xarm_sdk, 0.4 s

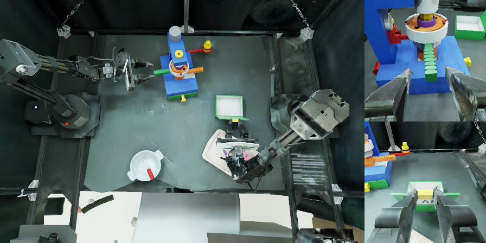R -55 -188 134, 96 -3 -29, -4 -100 0, 22. L 153 138 129, 19 -95 -25, -98 -20 -1, 41. Camera -300 20 983, 27 -1 -96, 1 -100 1
right.set_servo_cartesian([-54.9, -187.7, 133.9, -179.2, -73.1, -2.8])
right.set_gripper_position(291)
left.set_servo_cartesian([152.9, 138.0, 128.9, -177.7, -75.4, -80.8])
left.set_gripper_position(537)

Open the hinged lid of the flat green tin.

right.set_servo_cartesian([-64.0, -184.2, 126.2, -177.6, -75.6, -3.8])
right.set_gripper_position(232)
left.set_servo_cartesian([152.9, 138.0, 128.7, -177.7, -75.5, -80.7])
left.set_gripper_position(528)
